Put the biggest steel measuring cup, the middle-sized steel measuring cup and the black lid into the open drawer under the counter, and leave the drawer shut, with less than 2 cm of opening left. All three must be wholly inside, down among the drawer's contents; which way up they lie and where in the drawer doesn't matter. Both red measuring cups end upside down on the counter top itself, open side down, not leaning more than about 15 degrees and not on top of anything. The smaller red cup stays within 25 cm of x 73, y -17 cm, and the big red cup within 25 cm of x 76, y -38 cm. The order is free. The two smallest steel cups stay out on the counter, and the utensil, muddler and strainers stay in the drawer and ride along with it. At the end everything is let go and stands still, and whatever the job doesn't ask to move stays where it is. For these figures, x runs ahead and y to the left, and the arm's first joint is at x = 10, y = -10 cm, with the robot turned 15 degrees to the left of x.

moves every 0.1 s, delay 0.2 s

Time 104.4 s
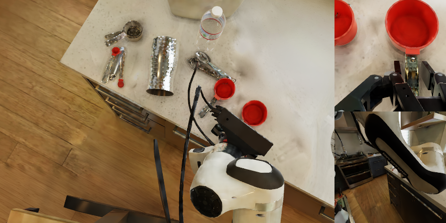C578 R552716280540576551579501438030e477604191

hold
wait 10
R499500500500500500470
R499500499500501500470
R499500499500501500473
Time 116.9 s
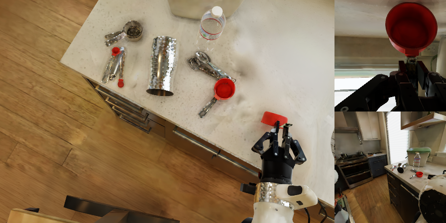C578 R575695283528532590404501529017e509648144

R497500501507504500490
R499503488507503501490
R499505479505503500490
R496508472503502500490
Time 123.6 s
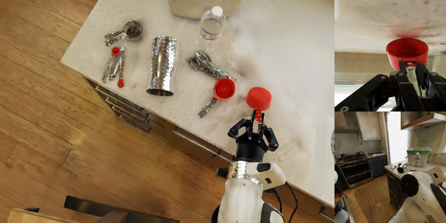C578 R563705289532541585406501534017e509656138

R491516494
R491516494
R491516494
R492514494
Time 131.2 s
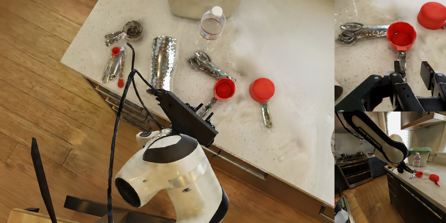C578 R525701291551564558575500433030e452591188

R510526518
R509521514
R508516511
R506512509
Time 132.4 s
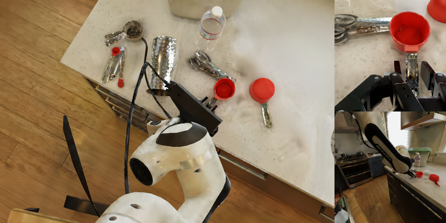C578 R530715299552564556574499433030e463598197

R501501502
hold
hold
hold
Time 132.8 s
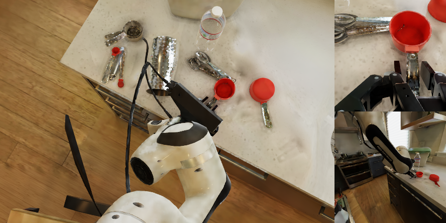C578 R531715300552564556574499433030e464599197

hold
hold
hold
hold
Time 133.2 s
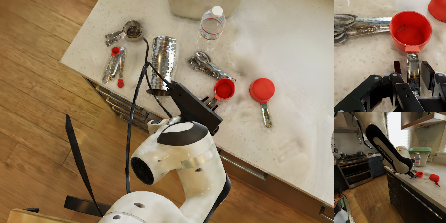C578 R531715300552564557574500433030e464599197

hold
hold
hold
hold
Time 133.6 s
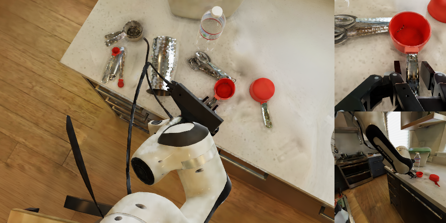C578 R531715300552564557574500433030e464599197

hold
R500500500500500500470
R500500500500500500470
R500500500500500500473
R500500500500500500482
R500500500500500500483
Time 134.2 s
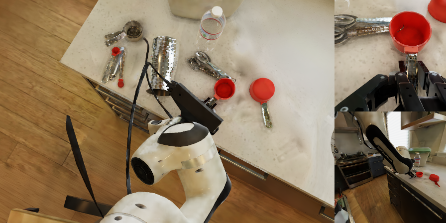C578 R531715300552564557574500433018e464599197

R500500500500500500483
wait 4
R499498498
R498496496
R497487492
R496478487
R497467483
R497458479
R497459478
R497463479
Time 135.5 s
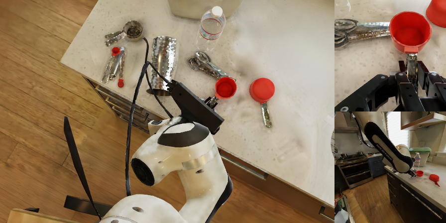C578 R531711299552564557574500433017e463598195

R495474482
R494484484
R493492487
R493496488
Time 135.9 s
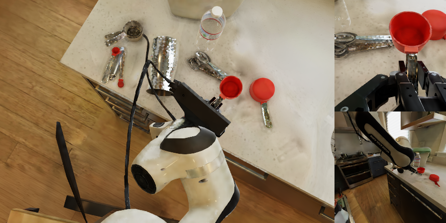C578 R533702297552563558575500433017e459594192

R493497489
R493497489
R493496490
R494496491
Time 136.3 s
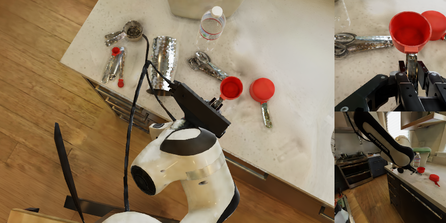C578 R533701296552563558574499433017e458594191

R496496493
R497497496
R499499498
hold
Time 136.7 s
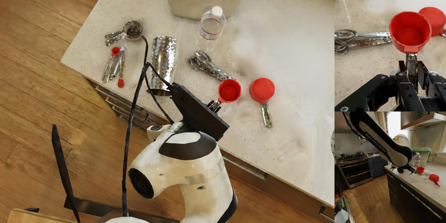C578 R531700294552564557574500433017e457593190

hold
R501502501
R501501501
R501501502
R501501502
R501501502
R501501502
R501501502
R501501502
R501501501
R501501501
R501501501
R501501501
R501501502
R501500502
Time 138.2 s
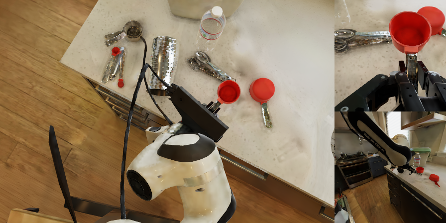C578 R531700293552564557574500433017e456593189

R501499502
R501499502
hold
hold
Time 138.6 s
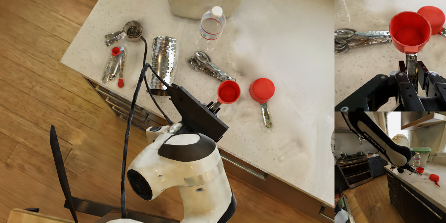C578 R531700293552564557574500433017e456593189

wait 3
R500499500503502502490
R501498500505505503490
R502495500512511508490
R502493501518517512490
R503489502524523516490
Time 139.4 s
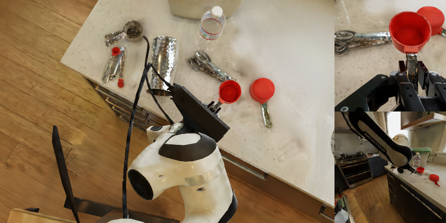C578 R531700293552564557572503431017e456593189

R504486502528527519490
R504484501530530520490
R504482500531531520490
R504481498532532520490
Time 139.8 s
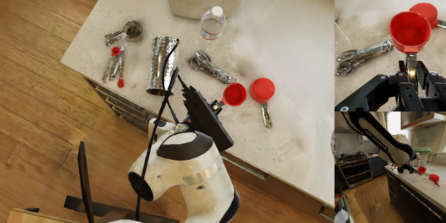C578 R532699294553561558553530421017e457593189

R503481496532532520490
R501482494532533521490
R501482492532533521490
R501483491532533520490
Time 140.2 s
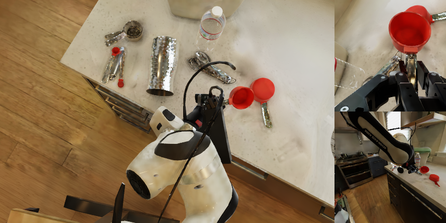C578 R535695296558556559519561423017e456592188

R501483491531533520490
R500484490532533520490
R501485490533532520490
R501488490534531519490
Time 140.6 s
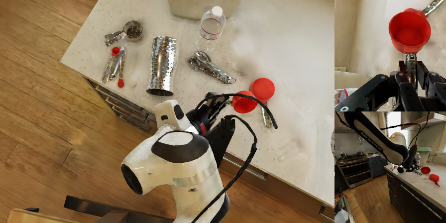C578 R537691297563553556480581445017e454592187

R501490490535529518490
R501493490537528517490
R501494490538528517490
R501494491538527516490
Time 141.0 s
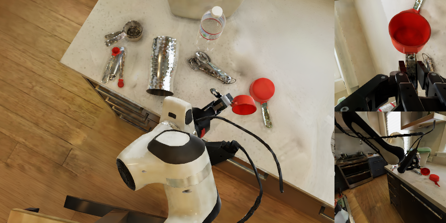C578 R538688297568550554451585484017e453591186

R500494491538526516490
R500493492539525515490
R500493492539525515490
R500494492539525515490
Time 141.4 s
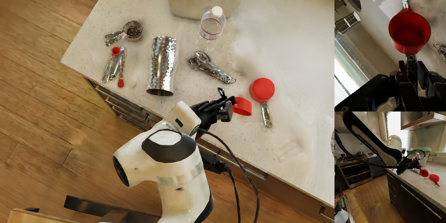C578 R540688296573544552436571529017e452591187

R500494493539525515490
R500496493538525516490
R500498493538525516490
R499504494533522513490
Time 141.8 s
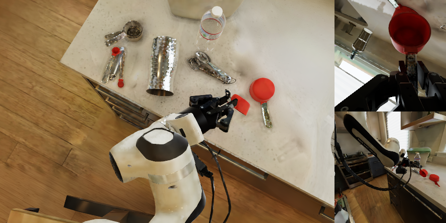C578 R542688296578539549438542567017e452591187

R498511494529519511490
R495520494520513507490
R493526494513509504490
R490525493508506501490
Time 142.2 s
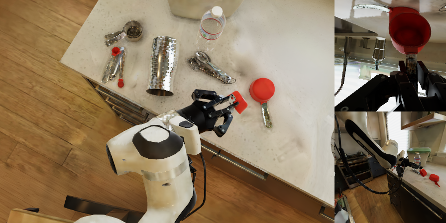C578 R543689295582537544450509586017e452591188

R487521493505503499490
R483514491504502498490
R479509490503501497490
R475507488503500497490
